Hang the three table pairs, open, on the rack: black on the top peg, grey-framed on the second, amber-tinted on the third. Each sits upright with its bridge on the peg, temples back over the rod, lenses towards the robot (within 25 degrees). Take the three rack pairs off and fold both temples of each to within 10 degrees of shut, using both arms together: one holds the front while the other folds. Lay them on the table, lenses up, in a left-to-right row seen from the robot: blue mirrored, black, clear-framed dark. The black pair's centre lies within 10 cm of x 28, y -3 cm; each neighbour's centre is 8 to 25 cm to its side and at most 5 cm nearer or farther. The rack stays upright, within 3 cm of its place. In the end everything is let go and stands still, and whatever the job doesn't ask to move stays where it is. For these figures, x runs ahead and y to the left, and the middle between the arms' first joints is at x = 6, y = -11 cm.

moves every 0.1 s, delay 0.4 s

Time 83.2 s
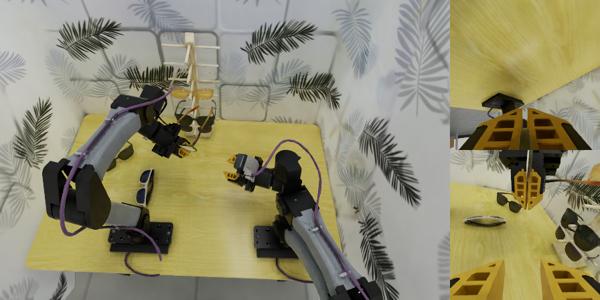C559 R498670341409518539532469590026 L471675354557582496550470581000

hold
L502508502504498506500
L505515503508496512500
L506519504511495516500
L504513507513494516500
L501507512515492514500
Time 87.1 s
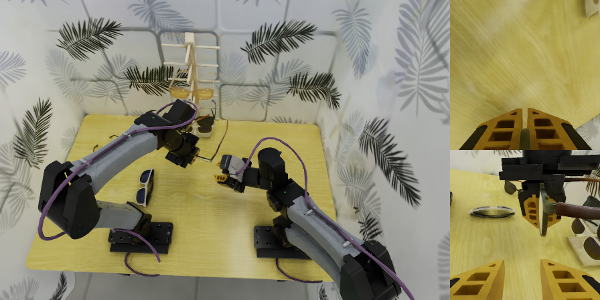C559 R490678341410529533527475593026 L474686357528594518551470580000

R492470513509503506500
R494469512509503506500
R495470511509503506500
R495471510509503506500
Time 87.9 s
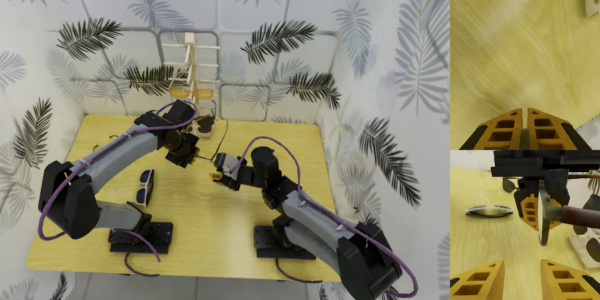C559 R487679343411530534527475593026 L474686357528594518551470580000

R499492502
R500496500
hold
hold
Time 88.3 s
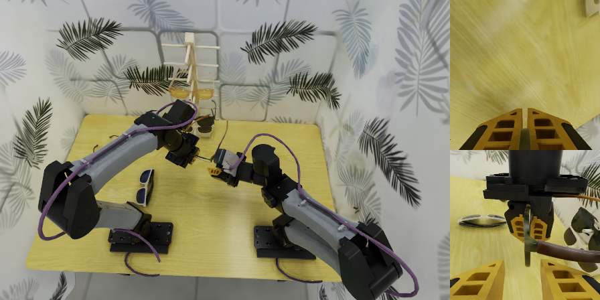C559 R486674346410524537530471591026 L474686357528594518551470580000

hold
hold
hold
R500502499
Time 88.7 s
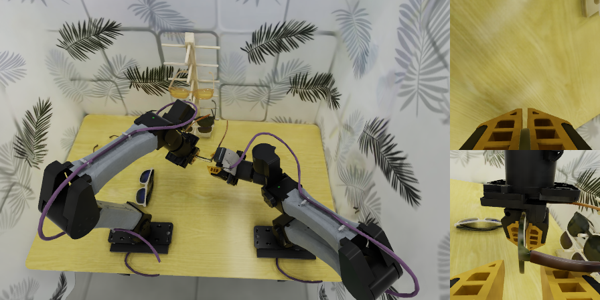C559 R485672346410523538530469590026 L474686357528594518551470580000

R497503501
R495504502
R494504504
R496501504
R497499504
R499499503
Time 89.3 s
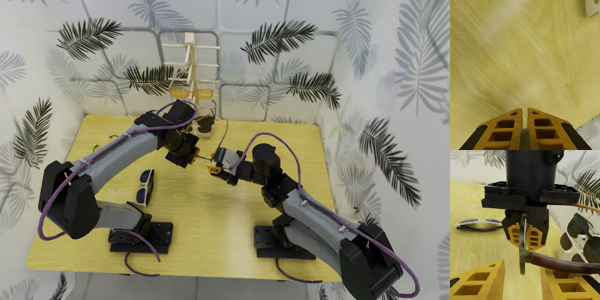C559 R485672346410522538530469590026 L474686357528594518551470580000

R499498503
R499498503
R499499502
R500500502
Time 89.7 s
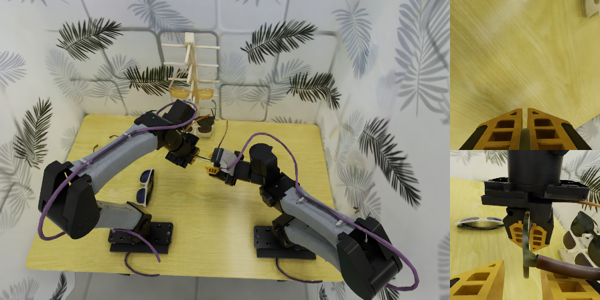C559 R484673346410524537529470591026 L474686357528594518551470580000

hold
hold
hold
hold
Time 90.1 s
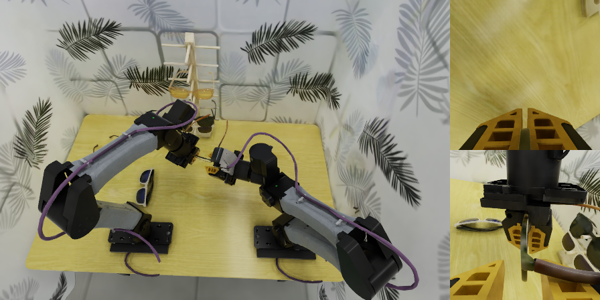C559 R484673346410523537530469590026 L474686357528594518551470580000

R500501500499500500474
R500501500499500500474
R500501500499500500491
hold
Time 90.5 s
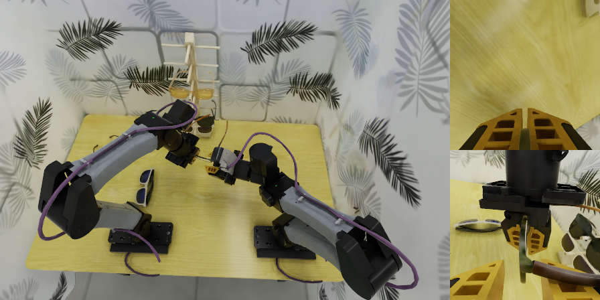C559 R484672346410523537530469590026 L474686357528594518551470580000

hold
hold
hold
hold
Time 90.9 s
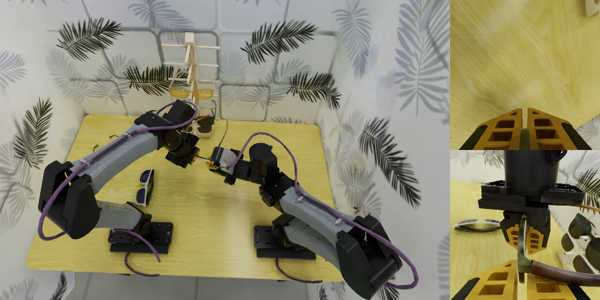C559 R484673347410523538530469590004 L474686357528594518552470580000

hold
hold
L500499500500500500526
L500499500500500500526
L500500500500500500517
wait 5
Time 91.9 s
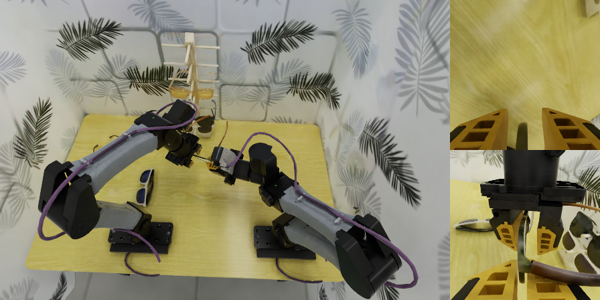C559 R484673347410523538530471591004 L474686357528594518552470580025

L495486497
L491471494
L489465494
L486456492
L482455489
L481461487497499501500
L477463487498497502500
L473464487498495502500
L463474491501489504500
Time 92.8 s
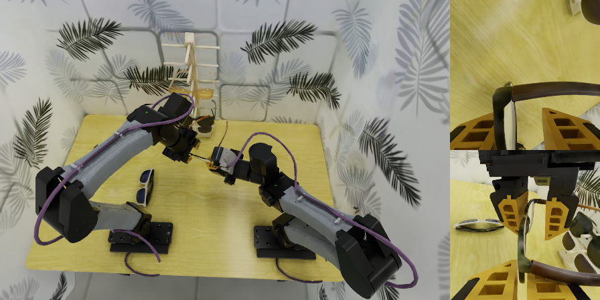C559 R484673347410523538530471591004 L473677356529594520552467579025

L456485494503484506500
L450496496503480508500
L447503500504476510500
L446509502503474511500
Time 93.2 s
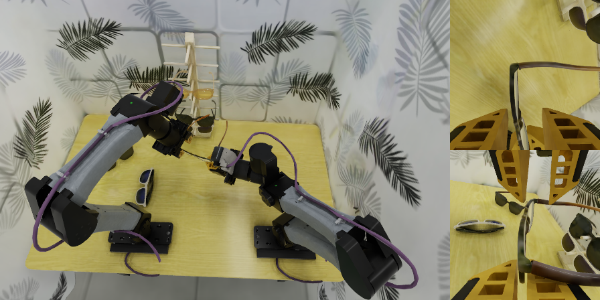C559 R484672347410522537530470591004 L467665355528593522548466581025

L446510503503474510500
L447511506501474509500
L448511507500474507500
R497487501499495502497 L453514509498476505500
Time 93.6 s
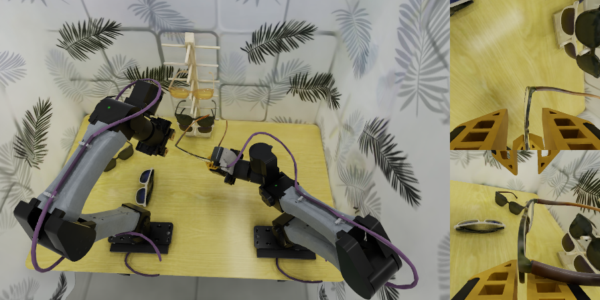C559 R483672347410522537530470591004 L455664355519593530537465586025

R492472502497490505497 L456515509496477503500
R492470502498490505497 L468512508497483502500
R490467502496487506497 L470516509494484501500
R490470499493485505497 L468519509491484499500
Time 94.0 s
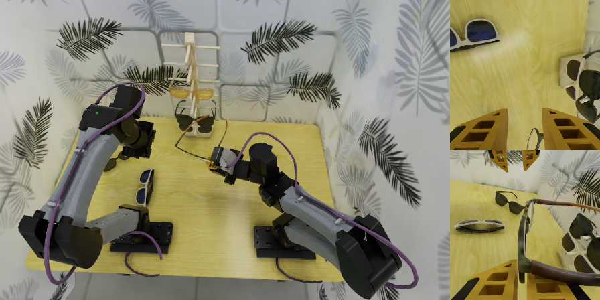C559 R483672346410523536529471591004 L438668356503595532514468594025

R491476499493487504497 L472517507492486499500
R491473498492486505497 L473518507491486497500
R490471496491484506497 L473519507491486496500
R492477499491487505497 L476517506492487496500
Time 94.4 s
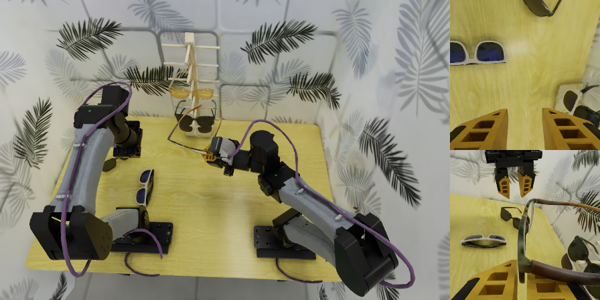C559 R481661348405517527522471593004 L429672358498596528499472596025

R492473499491486505497 L475516508492487496500
R491471499490485506497 L474515509492486495500
R493475501491487505497 L477512508493487495500
R496487499492492503497 L474513510493486495500
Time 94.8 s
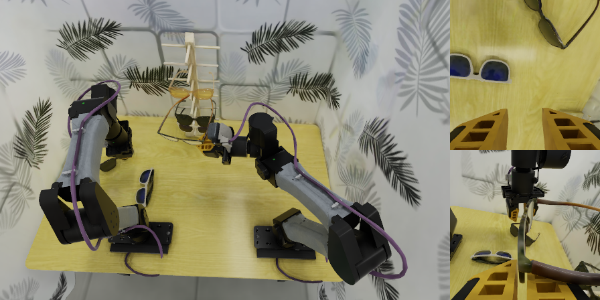C559 R477650348402512513510474596004 L419678360496599516482483597025

R500497498494496501497 L472513511492483495500
R500500500495498501497 L477509509493486496500
R500500502496499501497 L477511508493485496505
R500500503497500500497 L479510506493485496505
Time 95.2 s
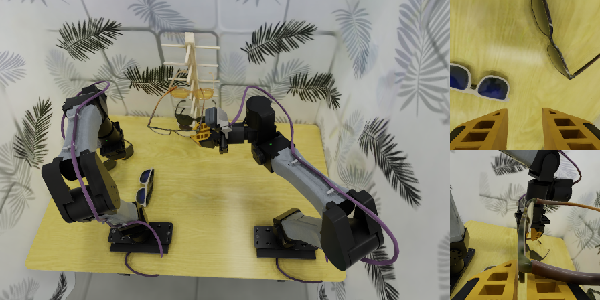C559 R474641348400507499498479598004 L412685361498600506470494595025

R500500504 L476510506492484496500
R500500504 L484508502493487496500
R501500503 L487505500494489496500
R500500502 L489504498494489497500
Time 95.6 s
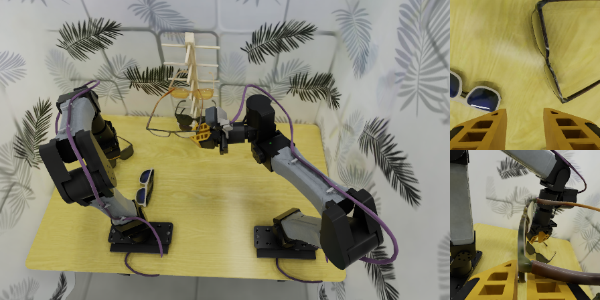C559 R474640347400507496495481598004 L404690364501600499459502591029

L488504499494489496500
L490505496493490496500
L492504495493490496500
L493503494493491496500
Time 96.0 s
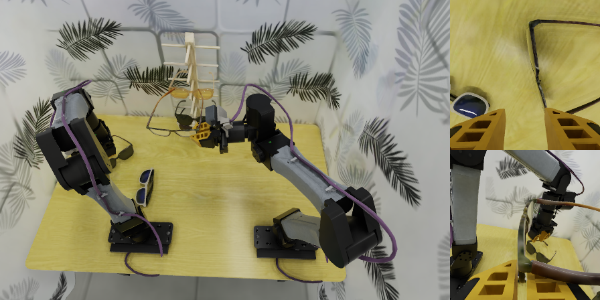C559 R474640348400507496495483598004 L399693366503600494451507587030

L493503494493491496500
L493503493492491496500
L496502492492492496500
L499501490493493496500
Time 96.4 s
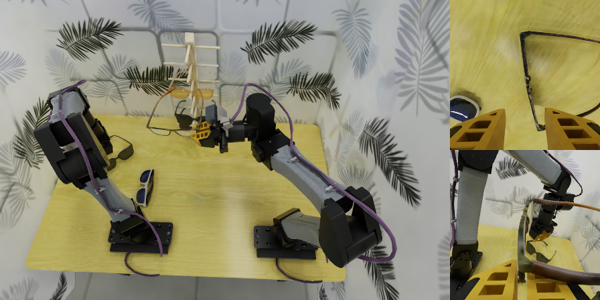C559 R474640348400507496495483598004 L395695368505600492446509584030

L501499489494494496500
L501499488494494496500
L501499488494494496500
L501499488494495496500
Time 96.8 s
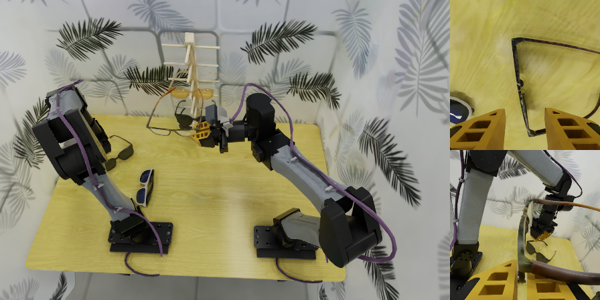C559 R474640348400507496495483598004 L393697369506599491443510582030

L502499490494496497500
L503499493496497497500
L503499496497499498500
L502499497
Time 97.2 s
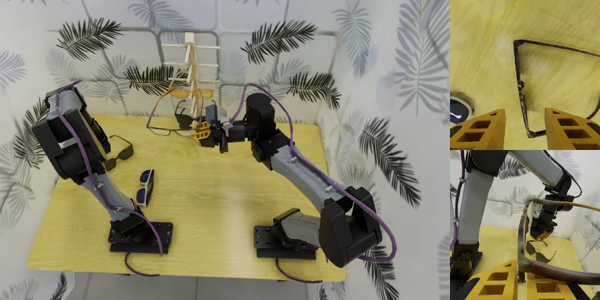C559 R474640348400507496495483598004 L392697368507599490441512580030

hold
hold
hold
hold
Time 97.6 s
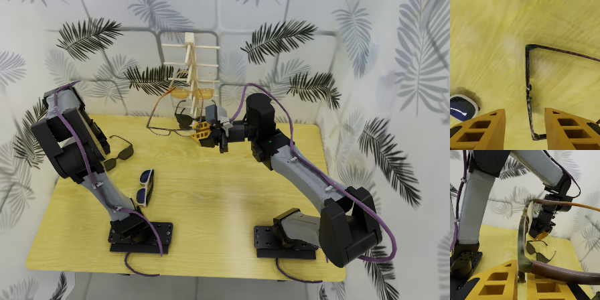C559 R474640348400507496495483598004 L393696366509599486440517578030

R501500515499502501497
R501499529498504502497
R502496541499504502497
R505493544
R504490528
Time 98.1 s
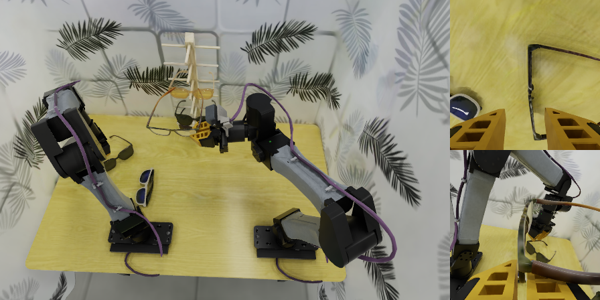C559 R474640349400507496495483598004 L393696366510598486440517578030

R504491524
R504493525501497501497
R504494532
R505498534
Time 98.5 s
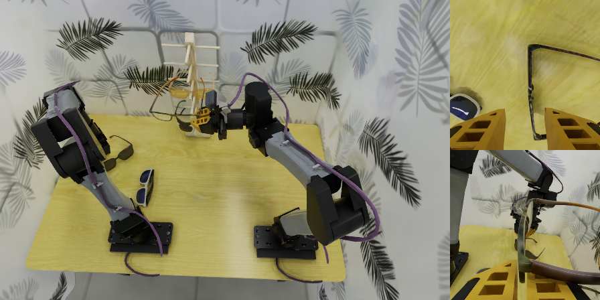C559 R474640364400506502501485599004 L393696366510598486440517578030

R505500529499498500497
R505500525
R504501516497498500497
R506503512496498500497
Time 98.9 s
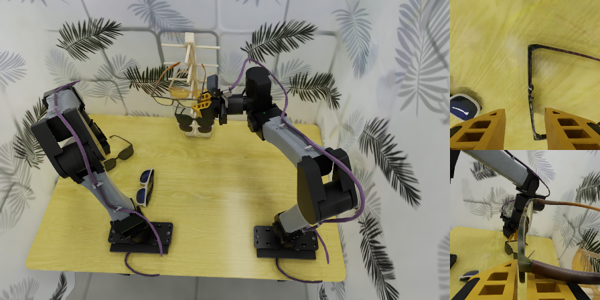C559 R474637374400505502501484599004 L393696366510598486440517578030

R508504510494498500497
R509504512494499500497
R508505508493499499497
R507505505493499499497
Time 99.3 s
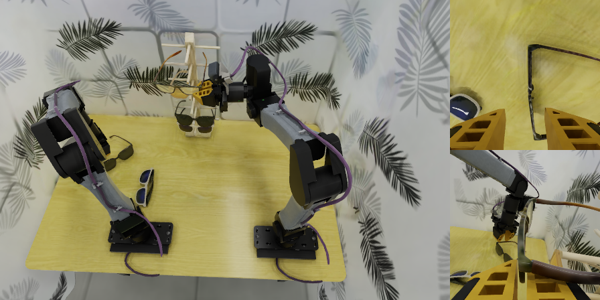C559 R475635381400504501500483599004 L393696366510598486440517578030

R507505504492499499497
R508506505492499500497
R509508506492499500497
R509508506491499500497
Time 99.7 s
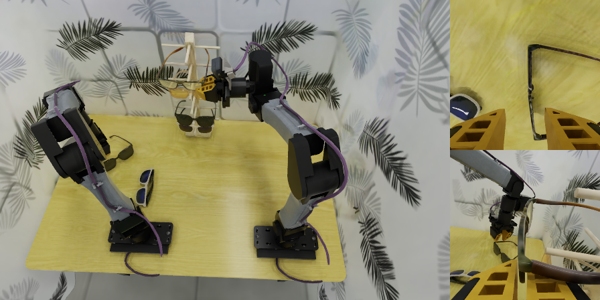C559 R477635385400504501500483599004 L393696366510598486440517578030

R508505505493499500497
R506503503494499500497
R504504501495499499497
R502506500494499499497
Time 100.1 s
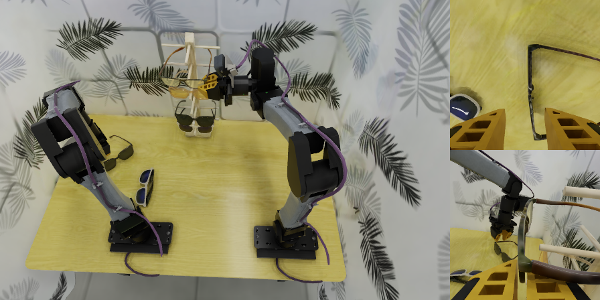C559 R479635386400504501500486599004 L393696366510598486440517578030

R502508500494499499497
R502509500494499499497
R502508500495499499497
R502508500495499499497
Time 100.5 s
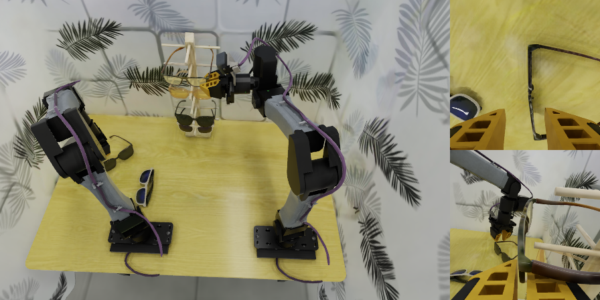C559 R480634387400503500500487599004 L393696366510598486440517578030

R502505500
R501502500
hold
hold
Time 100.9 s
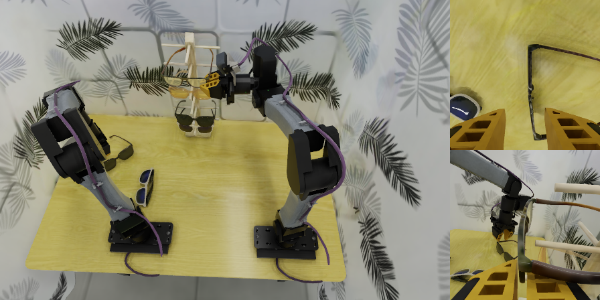C559 R480635387400504500499491600004 L393696366510598486440517578030

hold
hold
hold
hold
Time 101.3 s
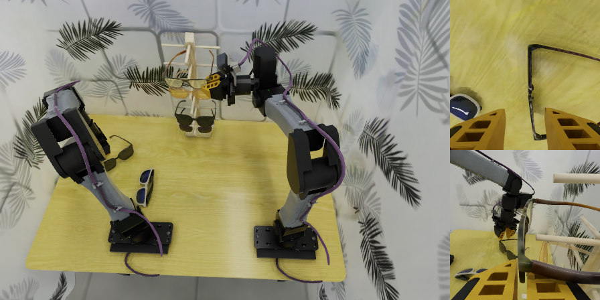C559 R480636387400505499499493600004 L393696366510598486440517578030

R501500505499501501497 L497513498
R501500510 L494526495501499500500
R503499514497500501497 L495536493
R504496516497500501497 L497538494
R503495510 L498526500
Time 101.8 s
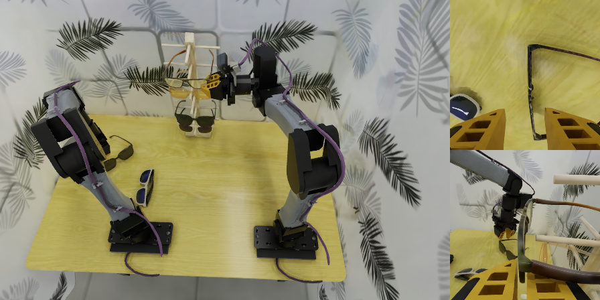C559 R480636387400505499499493600004 L393696366509599486439516578030

R502497507497500501497 L499522502
R502499506495500501497 L500519501
R502500507495500501497 L502520498
R502499507496500501497 L502518497
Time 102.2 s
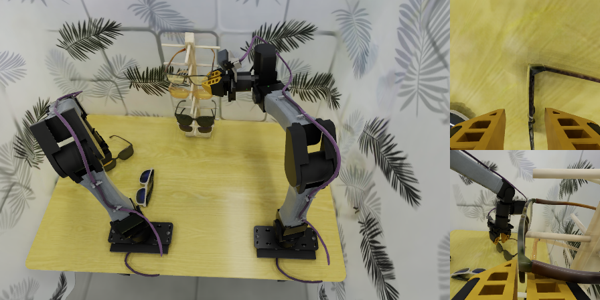C559 R481636392400504500499494600004 L392706363511598485438518576030

R501501504496500501497 L502512498
R499502502496500501497 L502507498
R499503501496500501497 L502504498
R499505501496500502497 L502504497
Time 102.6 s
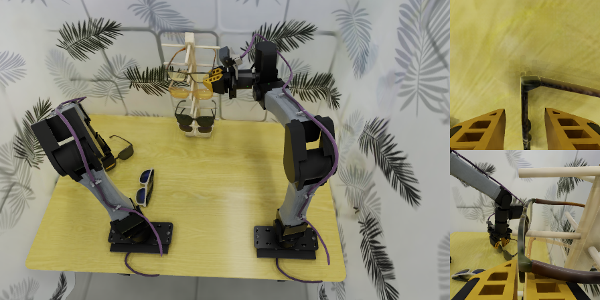C559 R482637394400504500499498600004 L392711364510599487438516577030

R498508500495500502497 L503503496
R498511499494500501497 L503503496
R498512498494500501497 L503503496
R498511498495500500497 L502502498
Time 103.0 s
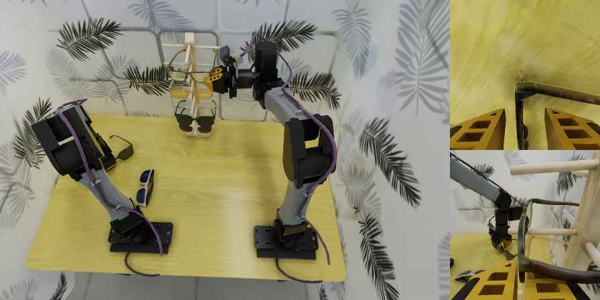C559 R482637395400504499500501600004 L391713364509599488438515577030

R498510498496500500497
R498510498497500500497
R498510498497500500497
R498509498497500500497
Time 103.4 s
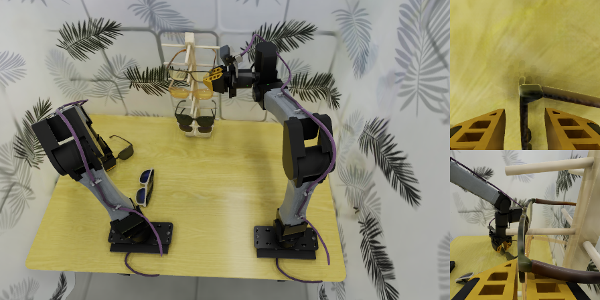C559 R482637396400503500500504600004 L392713363509599487439516577030

R498508498
R499504499
hold
hold
